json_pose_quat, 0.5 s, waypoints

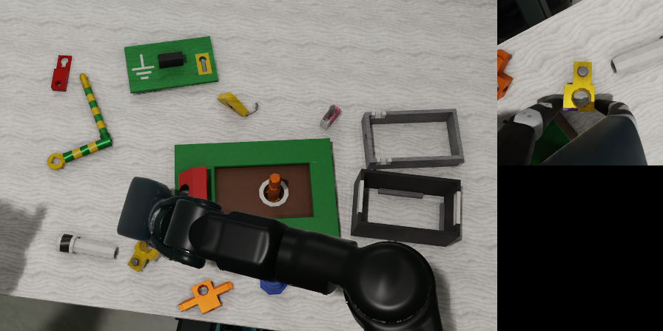R 393 171 44, -8 2 -100, 41 91 -1, 32, tips -6 66 201, 0 115 198, -12 80 139, -35 88 135, -57 99 133. L 345 359 224, 16 -29 -94, 96 -16 21, 48, tips -17 71 180, -7 172 173, 5 111 123, 28 117 119, 51 127 115. Camera 196 -3 1006, 33 5 -94, 14 -99 0
{"right": {"position": [0.393, 0.171, 0.044], "rotation": [0.040, -0.211, -0.977, -0.003], "gripper": 0.032, "thumb": [-0.006, 0.066, 0.201], "index": [0.000, 0.115, 0.198], "middle": [-0.012, 0.080, 0.139], "ring": [-0.035, 0.088, 0.135], "little": [-0.057, 0.099, 0.133]}, "left": {"position": [0.345, 0.359, 0.224], "rotation": [0.167, 0.760, 0.627, -0.031], "gripper": 0.048, "thumb": [-0.017, 0.071, 0.180], "index": [-0.007, 0.172, 0.173], "middle": [0.005, 0.111, 0.123], "ring": [0.028, 0.117, 0.119], "little": [0.051, 0.127, 0.115]}}

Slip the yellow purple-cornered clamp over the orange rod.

{"right": {"position": [0.449, 0.079, 0.165], "rotation": [0.117, -0.381, -0.912, -0.100], "gripper": 0.000}, "left": {"rotation": [0.167, 0.761, 0.627, -0.031], "gripper": 0.053, "thumb": [-0.016, 0.072, 0.180]}}
